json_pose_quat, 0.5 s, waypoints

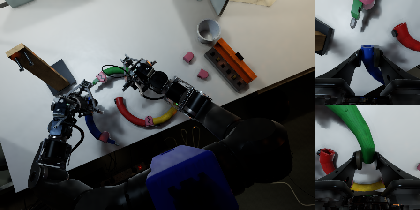R 354 -22 46, 19 5 -98, 32 -95 2, 30. L 337 195 63, 19 -20 -96, -73 -68 0, 30. Camera 93 12 919, 14 -6 -99, -41 -91 0
{"right": {"position": [0.354, -0.022, 0.046], "rotation": [0.008, -0.982, -0.163, -0.100], "gripper": 0.030}, "left": {"position": [0.337, 0.195, 0.063], "rotation": [0.054, 0.909, -0.393, 0.128], "gripper": 0.030}}

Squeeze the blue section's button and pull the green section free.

{"right": {"position": [0.326, 0.024, 0.022], "rotation": [0.010, -0.995, -0.041, -0.087], "gripper": 0.000}, "left": {"position": [0.316, 0.215, 0.063], "rotation": [0.038, 0.946, -0.297, 0.127], "gripper": 0.000}}
